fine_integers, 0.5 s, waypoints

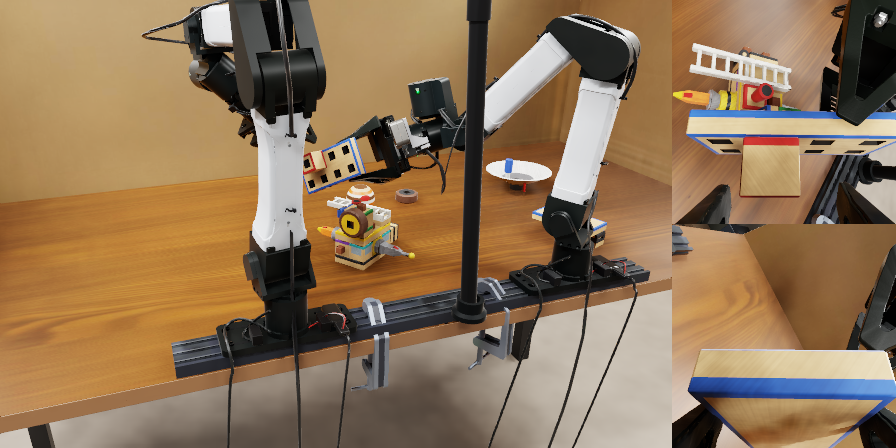R 198 80 206, -11 98 -14, 47 18 87, 64. L 221 162 240, 5 -72 -69, -69 -52 50, 50. Camera -722 420 517, 87 -30 -40, -33 -95 -1
19775,7980,20637,-4184,-20711,-17460,6350,22149,16190,24020,22139,-8677,4293,5029

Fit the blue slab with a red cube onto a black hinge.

19775,7980,20637,-4184,-20711,-17460,2292,23163,17083,25346,22166,-8906,4427,5162
